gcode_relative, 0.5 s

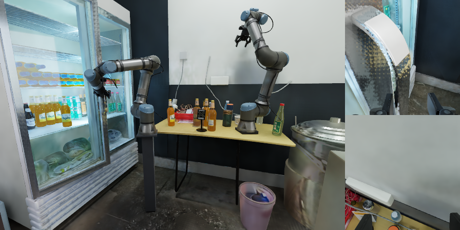R 339 -487 705, 55 4 -83, 2 -100 -3, 87. L 122 781 250, 82 -4 -57, -4 -100 0, 45. Camera -1278 287 362, 98 -6 -20, -6 -100 -1

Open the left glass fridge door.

T2 G91 G1 X-97.3 Y-78.4 Z0.0 A0.1 B0.0 C-12.8 S44.0
